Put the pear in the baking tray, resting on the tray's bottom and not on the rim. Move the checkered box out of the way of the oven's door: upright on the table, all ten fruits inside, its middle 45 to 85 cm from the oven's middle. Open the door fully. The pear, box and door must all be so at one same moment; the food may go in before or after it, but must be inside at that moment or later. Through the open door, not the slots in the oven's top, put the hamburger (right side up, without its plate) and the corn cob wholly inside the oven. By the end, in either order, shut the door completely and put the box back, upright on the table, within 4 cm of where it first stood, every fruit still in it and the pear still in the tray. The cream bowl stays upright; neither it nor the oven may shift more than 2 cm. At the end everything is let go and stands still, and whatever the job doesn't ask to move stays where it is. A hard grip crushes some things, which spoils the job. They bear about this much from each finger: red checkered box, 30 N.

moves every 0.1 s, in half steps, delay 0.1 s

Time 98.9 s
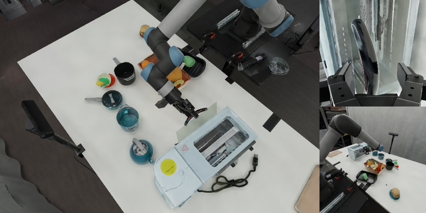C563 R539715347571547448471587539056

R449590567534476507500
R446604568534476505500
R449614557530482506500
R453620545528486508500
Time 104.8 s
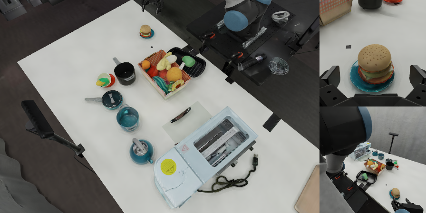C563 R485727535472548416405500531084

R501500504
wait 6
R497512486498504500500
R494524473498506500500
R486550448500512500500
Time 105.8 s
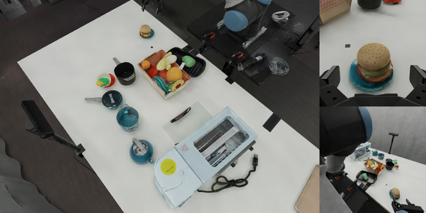C563 R485728536472547417405499532084

R479572425500516500500
R475578415500514498500
R472576410500512498500
R472566414500508498500
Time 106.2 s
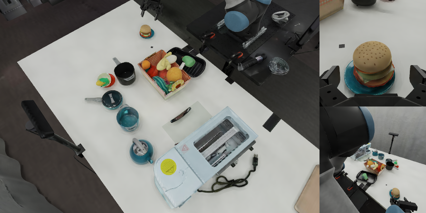C563 R482735529467547418407500537084

R471558416
R473548424
R474542430
R480530449
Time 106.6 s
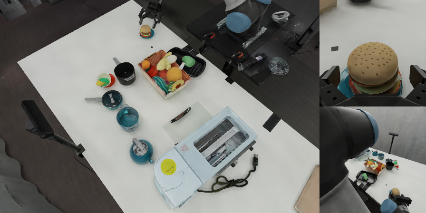C563 R479742519465547419408500540084

R488520466
R493512479500500500460
R497508488500500500460
R498506492500500500460
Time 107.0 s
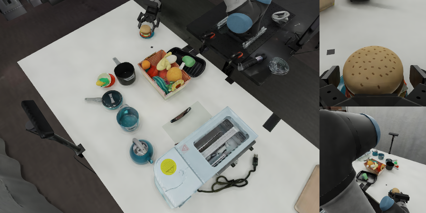C563 R477744514465547419408500540084

R499504494
R499502496498500500460
R502504498500500500460
R502504498500500500460
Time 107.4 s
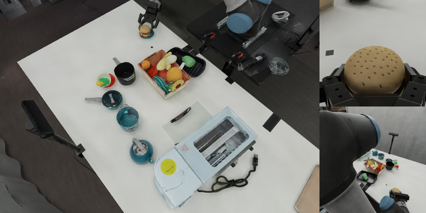C563 R477744514464547419408500540063

R503504497500500500460
R503504497
R503504497
R504504499
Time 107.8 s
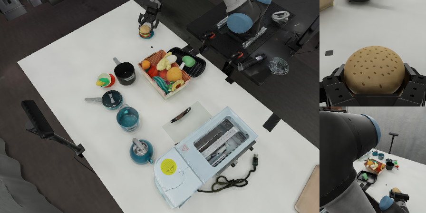C563 R477744514464547419409499540062

R502504500
R502504500
R502504500
R502504500
R502486500
R502468500
R506438490500496498490
R509410484
R517378457500488500490
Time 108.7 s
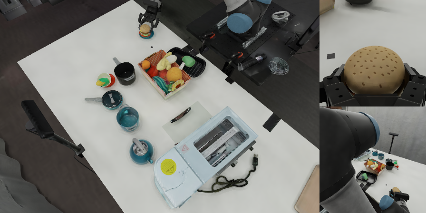C563 R477742513464547419408500540062

R526356435500482500490
R535336410500476500490
R543326392500472500490
R553330371500466500490
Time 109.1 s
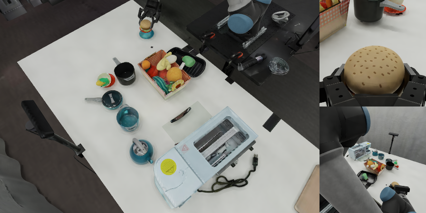C563 R479726506470546417406501534062

R559340353500462500490
R567364333500456500490
R574384319500452500490
R579414306498448500490
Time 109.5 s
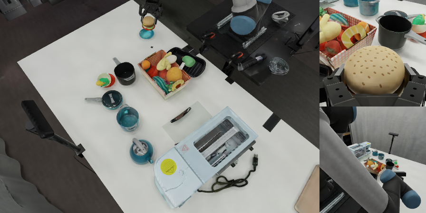C563 R486708489483546413402501520062

R584436299498444500490
R585458294498444500490
R586474292498442500490
R586482292498442502490
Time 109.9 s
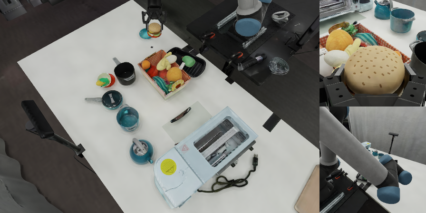C563 R495700465503545411400502498062

R584488290498442502490
R584490290498442502490
R584492290498442500490
R584494290498442500490
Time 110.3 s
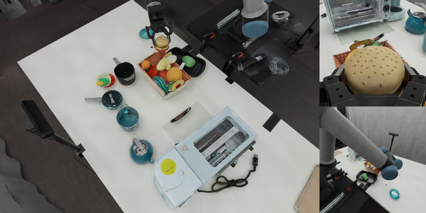C563 R507698436527544414404501471062

R584496292498442500490
R584498292498442500490
R584498292498442500490
R584508292498442500490
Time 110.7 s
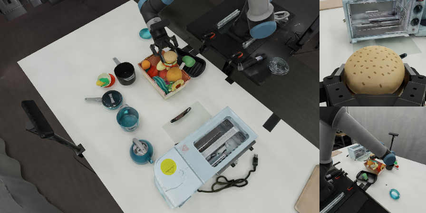C563 R517698411546543423414501449062

R582516293498444500490
R583534295498446500490
R581548297498448500490
R579568304498452500490
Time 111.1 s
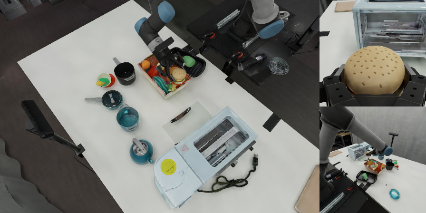C563 R525700389561543433426501433062

R576586309498456500490
R569598325500462500490
R562606340500468500490
R549594372500474500490
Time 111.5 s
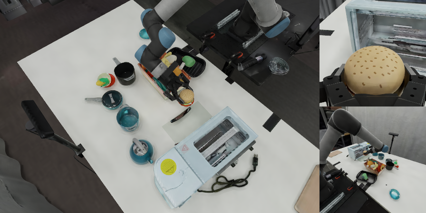C563 R534710366573542446440500420062

R539580399500482500490
R524554435498488500490
R514532460498492500490
R505516478
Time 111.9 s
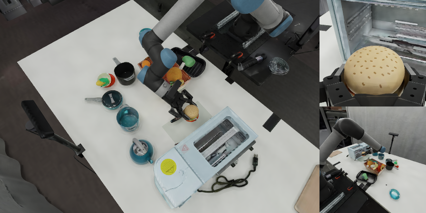C563 R540720353577542452447501415062

R502506489
R499502494
hold
hold
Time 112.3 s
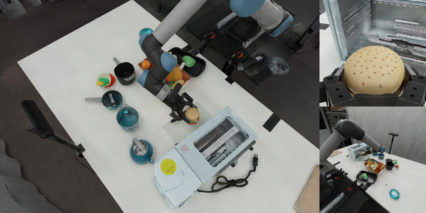C563 R540722351578542453449500414062

hold
hold
hold
hold
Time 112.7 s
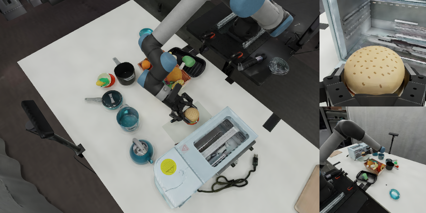C563 R540722350578542453449500414062

hold
R515506493
R527510484
R555522463
R580530447
R600538432
R612542425
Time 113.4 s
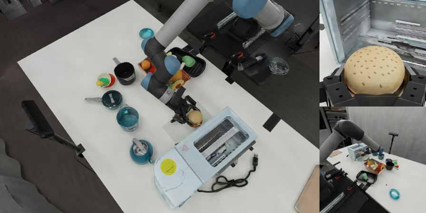C563 R546724347578542453449500414062

R607538429
R599534437
R588530443
R579526449
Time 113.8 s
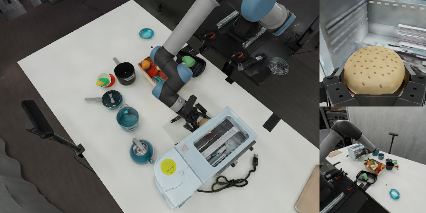C563 R558728338578542453449500414062

R570524456
R563520461
R545516473
R531510483
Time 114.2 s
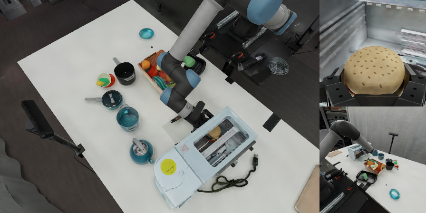C563 R566731332578542453449499414062

R519508492502502500516
R511506495502502500516
R506504499502502500516
R504502499500500500516
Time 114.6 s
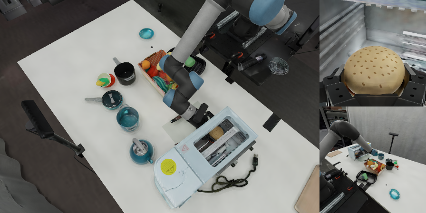C563 R569732331578542453448500414067

R502500502500500500512
hold
hold
hold
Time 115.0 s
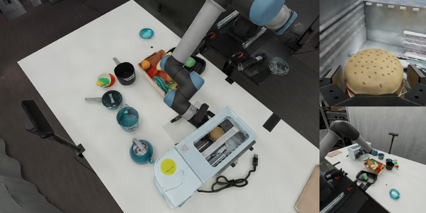C563 R570732331578542453448500414078

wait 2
R481492508
R467486518
R437474537
R409464553
